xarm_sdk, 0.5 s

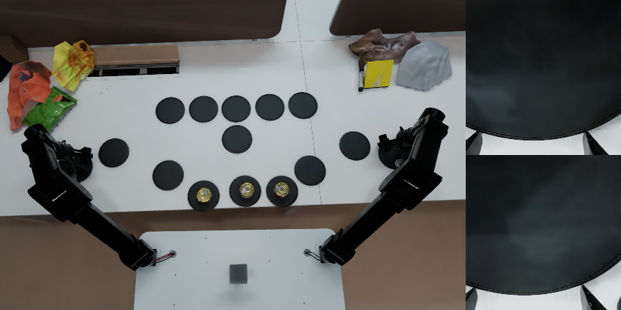R 391 -569 14, 23 6 -97, -23 97 0, 68. L 367 575 14, 22 -5 -97, 22 98 0, 69. Camera 11 1 1098, 30 1 -95, -2 -100 -1
right.set_servo_cartesian([391.2, -568.6, 13.7, 180.0, 13.6, -166.5])
right.set_gripper_position(662)
left.set_servo_cartesian([366.9, 575.1, 13.8, -180.0, 13.2, 167.5])
left.set_gripper_position(664)

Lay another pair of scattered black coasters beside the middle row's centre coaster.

right.set_servo_cartesian([295.4, -593.9, 11.0, 180.7, 11.8, -133.1])
right.set_gripper_position(656)
left.set_servo_cartesian([272.8, 594.2, 11.9, -179.8, 11.7, 134.0])
left.set_gripper_position(661)
